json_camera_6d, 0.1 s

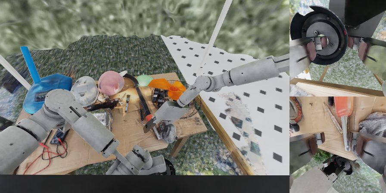R 52 224 832, -45 64 62, 87 16 47, 100. L 59 485 770, 17 65 74, -97 25 1, 62. Base. Head 0 50. Camera 1522, 0 -65 -76
{"right": {"position": [0.052, 0.224, 0.832], "rotation": [-0.203, -0.751, 0.628, 0.868, 0.159, 0.470], "gripper": 0.100}, "left": {"position": [0.059, 0.485, 0.770], "rotation": [0.180, 0.721, -0.669, -0.968, 0.249, 0.007], "gripper": 0.062}, "base": [0.000, 0.000, 0.000], "head": [0.001, 0.871]}

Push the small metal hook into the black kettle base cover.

{"right": {"position": [0.053, 0.225, 0.831], "rotation": [-0.203, -0.750, 0.629, 0.868, 0.159, 0.470], "gripper": 0.101}, "left": {"position": [0.059, 0.485, 0.770], "rotation": [0.180, 0.722, -0.668, -0.969, 0.248, 0.008], "gripper": 0.061}, "base": [0.000, 0.000, -0.001], "head": [0.002, 0.874]}
